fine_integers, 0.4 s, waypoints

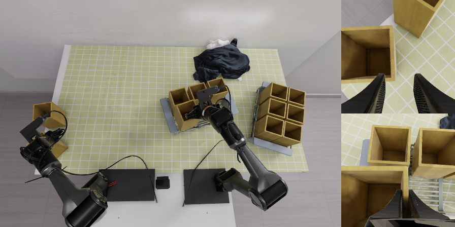R 299 -156 237, 51 18 -84, 32 -95 0, 6. L 190 481 190, 34 37 -86, 70 -71 -3, 29. Camera 3 0 982, 35 -5 -94, -4 -100 4
29910,-15572,23723,-28888,-4689,-8457,624,19020,48090,19010,-26244,-10686,-6964,2944

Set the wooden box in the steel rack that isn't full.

31039,-16264,21805,-29163,-4028,-8600,0,19535,49564,17998,-26140,-11317,-6947,3004
